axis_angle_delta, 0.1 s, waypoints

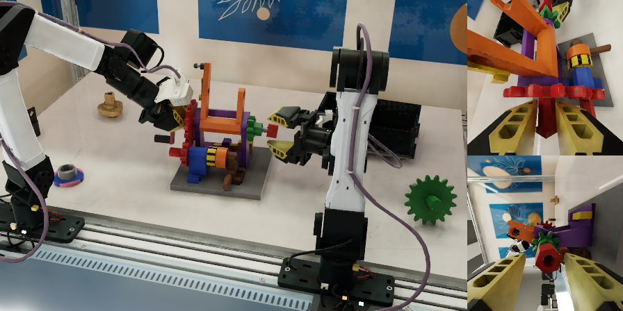R 311 -115 120, 22 98 -3, -3 -3 -100, 55. L 301 86 121, 34 -65 -68, -92 -7 -39, 22. Camera -816 -344 756, 82 23 -52, 27 -96 0

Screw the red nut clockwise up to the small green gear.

right position: 0.1 0.0 -0.1; rotation: -0.17 0.70 -0.69 0.6; gripper: 5.6
left position: 0.0 0.0 0.0; rotation: 0.17 0.67 0.72 0.2; gripper: 0.0
